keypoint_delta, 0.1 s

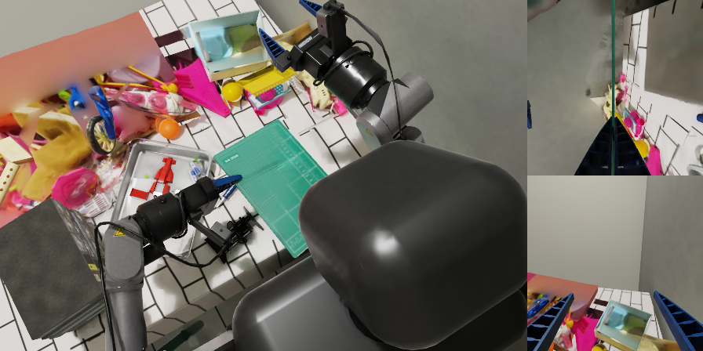R 40 595 486, -65 9 75, 75 1 66, 101. L -63 808 223, 79 34 51, -28 94 -19, 2. Camera 1004, 0 96 27, 100 0 0

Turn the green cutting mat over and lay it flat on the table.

R500500500 L506506525503503491501512490
